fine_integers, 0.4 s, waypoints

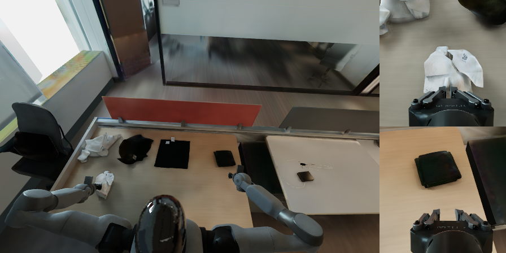R 468 -407 175, 52 -7 -85, -14 -99 0, 32. L 372 616 79, 49 13 -86, 4 -99 -13, 9. Camera -79 -62 1328, 66 0 -75, 4 -100 3
46798,-40709,17467,29763,-2060,8519,3176,37200,61614,7896,-29029,-124,-7725,894

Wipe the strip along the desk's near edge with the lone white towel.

46805,-40700,17461,29757,-2068,8549,3239,37236,47390,7903,-30518,-245,-8246,0
